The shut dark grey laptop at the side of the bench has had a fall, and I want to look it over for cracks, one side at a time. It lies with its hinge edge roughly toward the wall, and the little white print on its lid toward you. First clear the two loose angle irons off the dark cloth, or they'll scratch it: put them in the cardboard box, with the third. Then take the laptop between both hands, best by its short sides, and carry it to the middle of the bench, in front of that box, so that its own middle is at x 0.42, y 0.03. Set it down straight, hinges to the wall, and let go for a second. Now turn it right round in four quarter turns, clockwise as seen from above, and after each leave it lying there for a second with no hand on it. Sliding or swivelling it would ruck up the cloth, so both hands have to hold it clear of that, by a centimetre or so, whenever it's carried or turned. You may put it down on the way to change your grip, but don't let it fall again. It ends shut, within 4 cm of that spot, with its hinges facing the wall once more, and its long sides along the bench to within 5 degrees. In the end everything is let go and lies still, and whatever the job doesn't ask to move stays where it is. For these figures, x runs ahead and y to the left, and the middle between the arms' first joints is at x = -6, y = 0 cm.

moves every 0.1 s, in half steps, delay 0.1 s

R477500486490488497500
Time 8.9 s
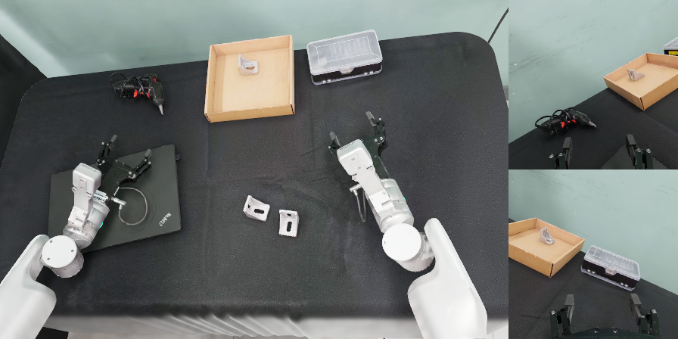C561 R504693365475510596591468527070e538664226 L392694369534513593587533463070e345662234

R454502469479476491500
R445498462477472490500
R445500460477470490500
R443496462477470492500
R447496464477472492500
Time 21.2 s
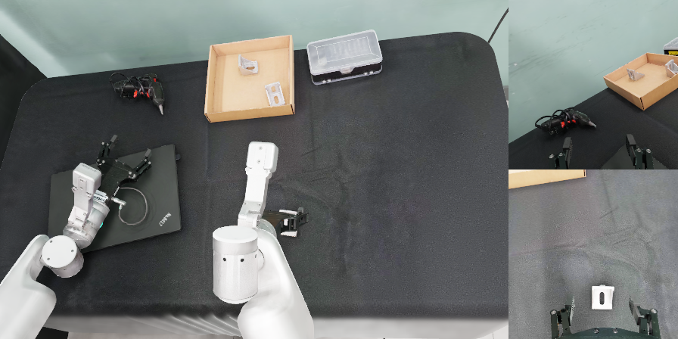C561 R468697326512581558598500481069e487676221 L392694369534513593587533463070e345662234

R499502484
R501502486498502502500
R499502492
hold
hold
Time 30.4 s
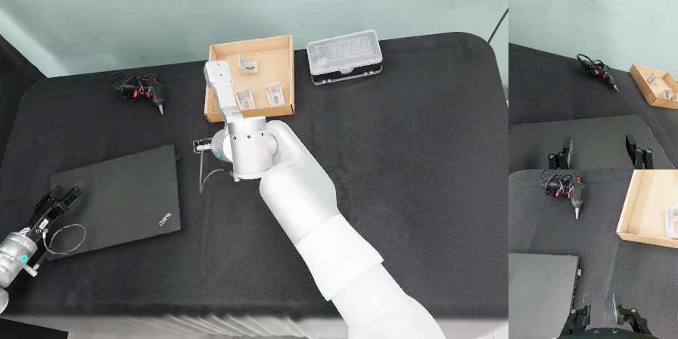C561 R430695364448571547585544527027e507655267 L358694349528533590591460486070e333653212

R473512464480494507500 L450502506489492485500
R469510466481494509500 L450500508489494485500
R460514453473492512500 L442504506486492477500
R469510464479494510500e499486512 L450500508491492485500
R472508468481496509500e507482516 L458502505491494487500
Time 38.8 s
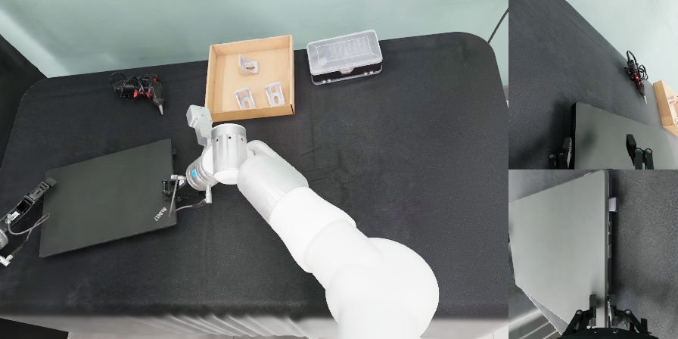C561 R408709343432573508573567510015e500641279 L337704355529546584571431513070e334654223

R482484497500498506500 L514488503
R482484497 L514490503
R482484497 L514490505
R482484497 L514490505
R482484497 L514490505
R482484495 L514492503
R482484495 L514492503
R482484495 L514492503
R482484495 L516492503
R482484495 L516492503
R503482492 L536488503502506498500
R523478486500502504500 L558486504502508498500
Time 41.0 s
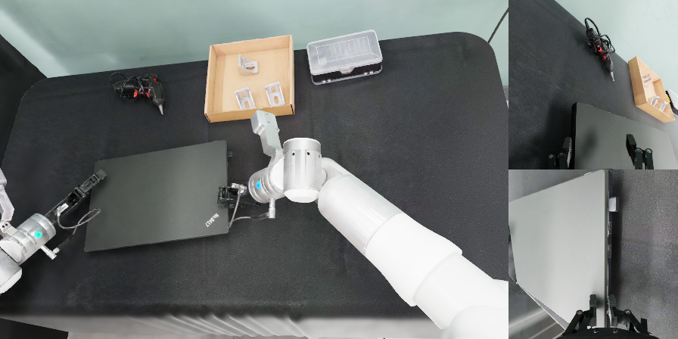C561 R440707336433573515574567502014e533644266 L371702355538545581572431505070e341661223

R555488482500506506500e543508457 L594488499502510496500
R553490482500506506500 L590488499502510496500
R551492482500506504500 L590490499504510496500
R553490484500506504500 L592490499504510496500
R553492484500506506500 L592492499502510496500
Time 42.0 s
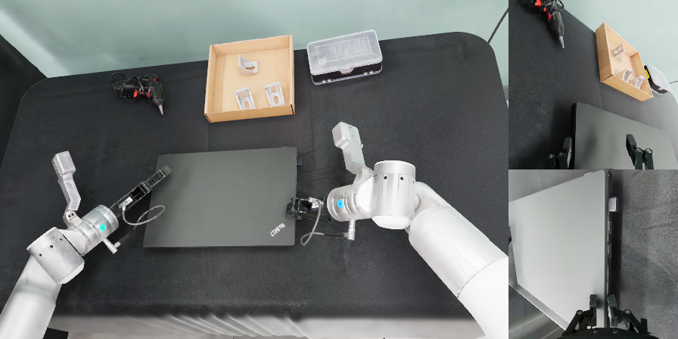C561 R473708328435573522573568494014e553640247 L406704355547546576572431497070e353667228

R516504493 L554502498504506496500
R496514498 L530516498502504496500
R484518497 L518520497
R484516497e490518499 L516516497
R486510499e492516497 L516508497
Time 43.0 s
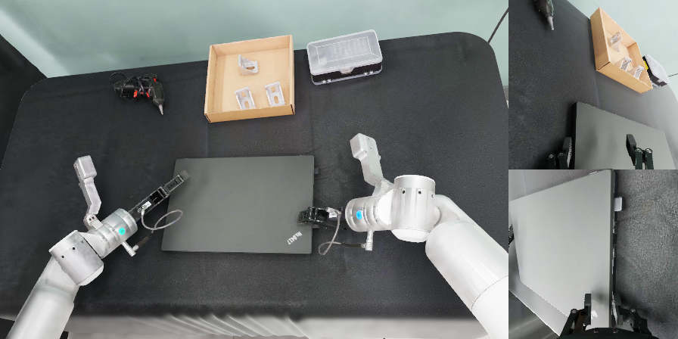C561 R478714326434571523572569494027e555641244 L412710354550544575571429494070e356668229

R522488494 L478484500
R529482490 L474476500
R521494512492494497500 L479492484
R512508529487490493500 L488508471
R501510538487492493500 L494518468
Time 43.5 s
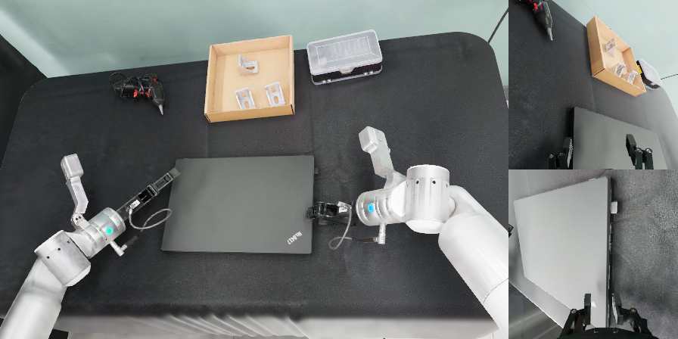C561 R482710327433572519572569494027e555639244 L409705353551542575570429493070e353667227

R499508520494496496500 L493514482
R501508516496496496500 L493512486
R505514514492496497500e485484535 L493510486
R503510518494496496500e485480539 L493512484
R507508516494496494500 L493510486
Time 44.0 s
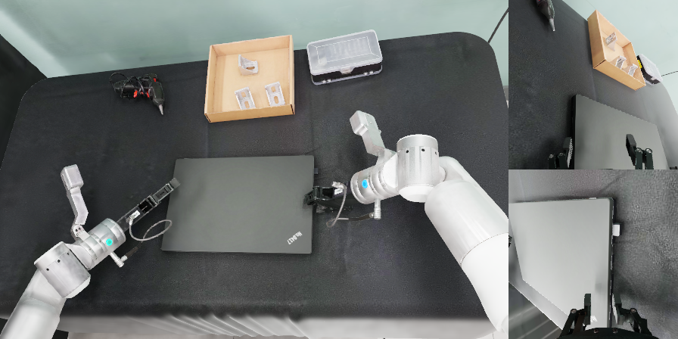C561 R481711333434574512574567494027e549639254 L409706348551543575570429493070e352667223

R505508514494496494500 L493510488
R503510514496496496500 L493510488
R505510512496496496500 L495510488
R504510506496498496500e492478525 L495508490
R504508502e499478516 L494508494
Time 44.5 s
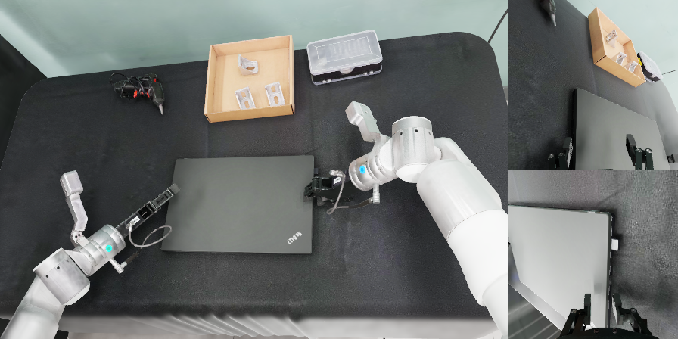C561 R481712337435576506575566494027e545637261 L409707345551543575570429493070e351667221

R512508499 L492508499
R512506499 L494508498
R510508497 L494508498
R508506497 L494508498
R504504498 L496506500
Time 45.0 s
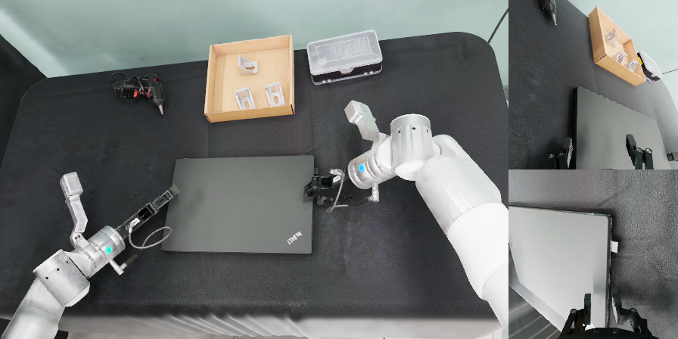C561 R482712337436576506576565494027e545635262 L409707345551543575570429494070e351667220

L496506500
hold
hold
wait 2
R490508501 L510508501
R480516501 L518518501
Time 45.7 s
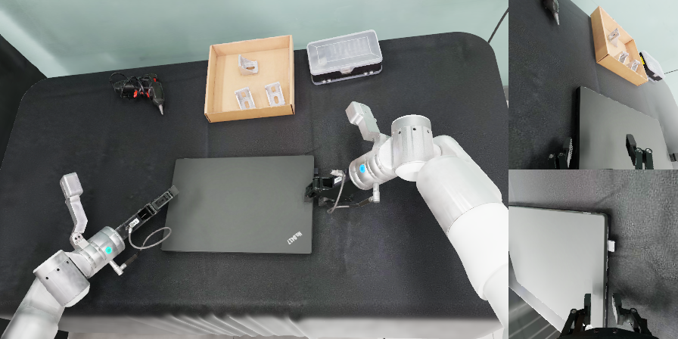C561 R482713337436577506576564493027e545635262 L408708345550544575571429494070e351667220

R478518500 L522516498
R482514497 L520508499
R486504499e497486512 L518506497
R486502499e499480514 L516504495
R492500497 L512502495
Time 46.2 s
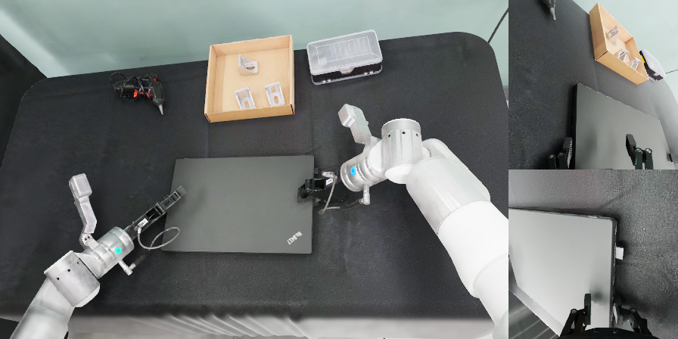C561 R478715337436576506576565493027e543635264 L412710345550543575571429494070e353668221

R490498497 L514500495
R488496499500498500483 L516498495
R488496499500498502483 L516496495
R484490501500498504488 L516494497
R482482505500498504493e497482512 L516490499
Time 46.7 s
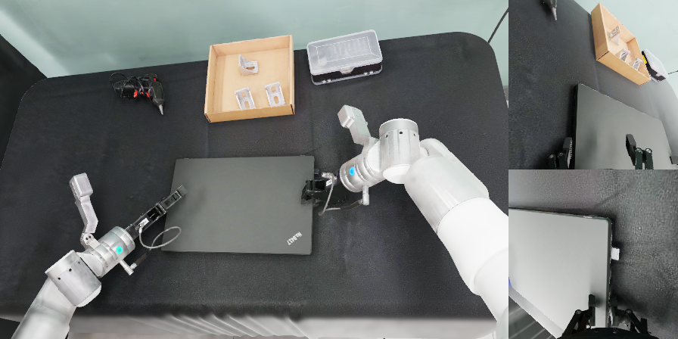C561 R479716337438578506578562493017e544633265 L412710346548544575571430495070e354668221

R482472507500500504493e501476512 L516480499
R482462507500498504493 L516470501
R482454507502498506490 L516456501502504496500
R482448505502500506490 L516444503504504496500
R482460505502500506490 L514454503506502496500
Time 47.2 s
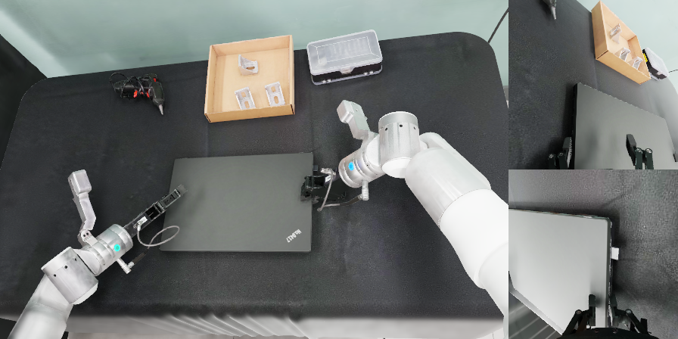C561 R479712337438579505578562492016e545629266 L412707345548547574572431497070e354668221

R482474507502498506490 L516468503506502494500
R482484505502498506490 L516480501504502494500
R482484505502498506490 L516480501504502496500
R482484505 L516480501504502496500
R482484503 L514480503504502496500
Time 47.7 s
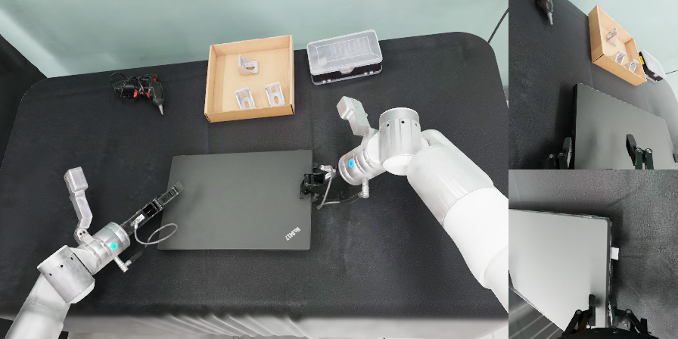C561 R479709337438578506578562493016e546628266 L412705345548546575572431496070e353668221

R484486503 L516484501504504496500
R484486503 L516484501504504496500
R484486503 L516484501504504496500
R484486503 L516484501502502496500
R484488501 L516484499502502496500
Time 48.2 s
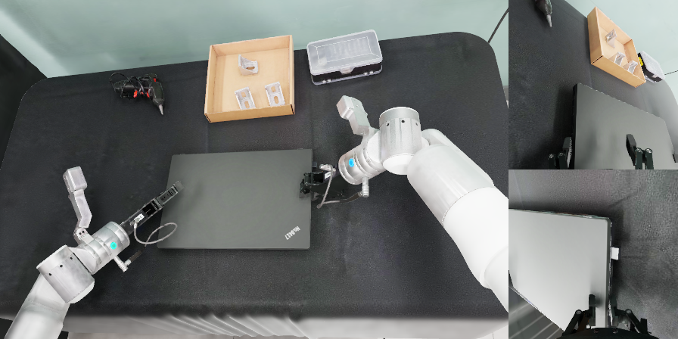C561 R479709338438578506578562493016e546628266 L412705346548546575572431496070e353668221

R484488501 L516484499502504496500
R484488501 L516484499504504494500
R484488503 L516484501504504494500
R484488501 L514486501504502496500
R482488501 L514486499
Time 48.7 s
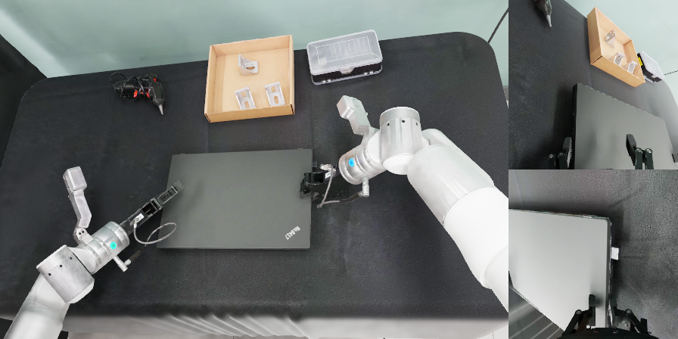C561 R479709338438578506578562493016e546628266 L412704346548545575572431496070e353668221

R482488501 L514486499
R484488501 L514488499
R484490501 L514488499
R485490487500508504490 L518488503502512496500
R486490473500516504490 L523488506502520496500
R488490449500524506504 L533488512502530496500
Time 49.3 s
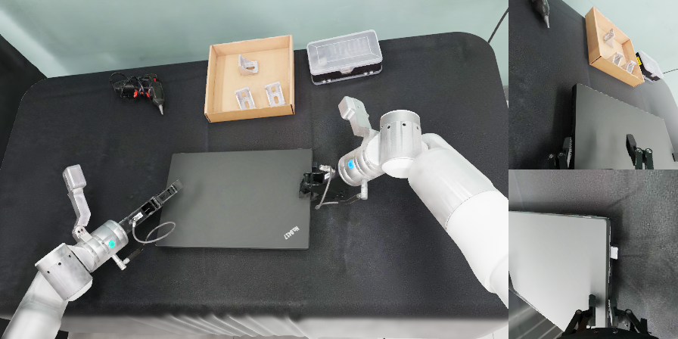C561 R479709337438578509578562490016e548628263 L412704347551545573572431493070e352667224

R491492434500532504500 L539490513500538496500
R487492427498536504490 L545488513500544496500
R480490425500534506490e544508419 L547488515502544496500
R477490428500534506504e534512421 L551488512502542496500
R475488430500534506500 L553488510500542496500
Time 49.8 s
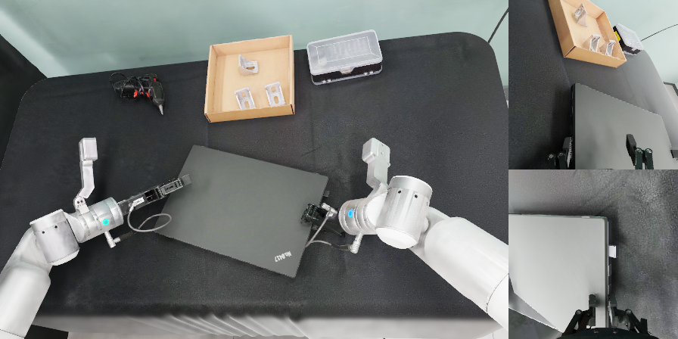C561 R479709322445578528570562466016e561627246 L418704351571545554566431471070e348662240

R471488432500534504490 L555488506500542496500
R469486436502534504490 L556486504498542494500
R470490450502526504504 L552488500498534494500
R475490464502518504500e500522472 L548488498498526494500
R481502485504508504500e494528478 L536500495500516494500
